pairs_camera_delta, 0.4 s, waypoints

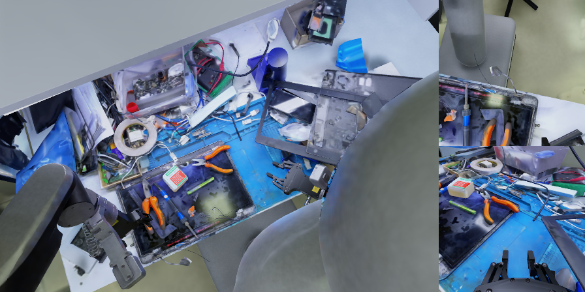R 155 69 786, -80 -36 48, 51 -84 21, 28. L -206 213 689, 19 51 84, -77 61 -19, 67. Camera 819, 0 -28 -96

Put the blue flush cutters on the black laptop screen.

R: position x=+68 y=+17 z=-4 rotation rx=-3.9 ry=+4.4 rz=+10.4 | L: position x=+0 y=+0 z=+0 rotation rx=+0.4 ry=+0.0 rz=+0.4 grip=+1
